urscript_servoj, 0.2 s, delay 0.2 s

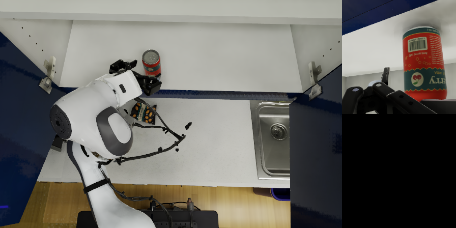R joints -16 -6 31 -84 -39 116 51, 646 59 712, 70 -43 -57, 53 85 1, 87. Camera 276 -12 1327, 34 0 -94, -1 -100 0
servoj([-0.2756, -0.1008, 0.5378, -1.4580, -0.6853, 2.0198, 0.8982])
rq_move(2)

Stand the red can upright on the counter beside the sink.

servoj([-0.2761, -0.0515, 0.5386, -1.4107, -0.7029, 2.0218, 0.8854])
